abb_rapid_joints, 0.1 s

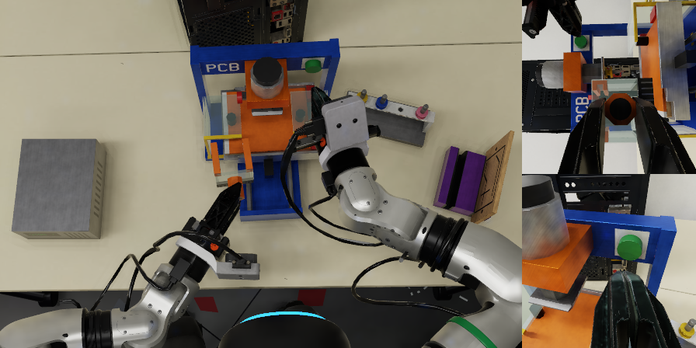R joints -73 -65 74 -18 90 -5 -42, 400 -61 191, 93 31 -19, 31 -95 0, 0. L joints -35 63 -75 -49 37 50 15, 278 47 137, 86 -52 -3, -3 0 -100, 20. Camera 70 13 938, 28 0 -96, 0 -100 0
T_ROB_R: MoveAbsJ [-72.8,-64.6,74.4,-18.2,90.3,-4.7,-42.2], vmax, fine, tool0;
T_ROB_R: g_MoveTo 0.0;
T_ROB_L: MoveAbsJ [-35.4,62.9,-74.6,-48.8,37.2,50.3,14.6], vmax, fine, tool0;
T_ROB_L: g_MoveTo 20.0;

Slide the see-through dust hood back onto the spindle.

T_ROB_R: MoveAbsJ [-73.3,-64.5,74.3,-18.0,90.4,-4.3,-42.1], vmax, fine, tool0;
T_ROB_L: MoveAbsJ [-38.4,56.3,-73.8,-45.5,41.3,49.2,8.5], vmax, fine, tool0;
T_ROB_L: g_MoveTo 0.0;
